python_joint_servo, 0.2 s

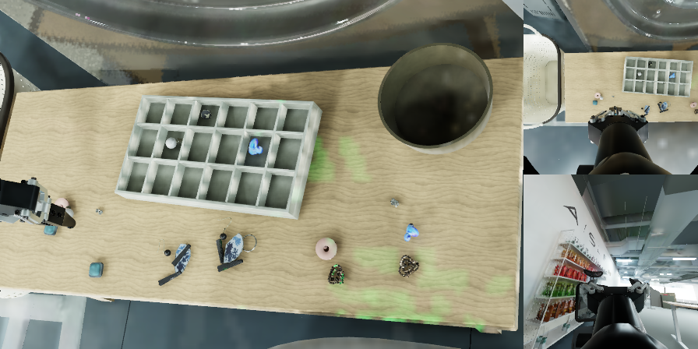R joints -109 55 137 103 44 -19 5, -10 -888 925, 28 -86 44, -96 -25 11, 98. L joints 104 38 -22 -116 -136 21 -19, 295 390 282, 2 0 -100, 3 -100 0, 7. Camera 151 -185 933, 27 45 -85, 16 -89 -42
right.servo_j([-1.896, 0.964, 2.391, 1.794, 0.770, -0.337, 0.087])
right.gripper.move(0.098)
left.servo_j([1.816, 0.655, -0.382, -2.026, -2.381, 0.373, -0.335])
left.gripper.move(0.007)

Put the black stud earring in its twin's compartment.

left.servo_j([1.881, 0.687, -0.483, -2.017, -2.446, 0.363, -0.377])
left.gripper.move(0.002)
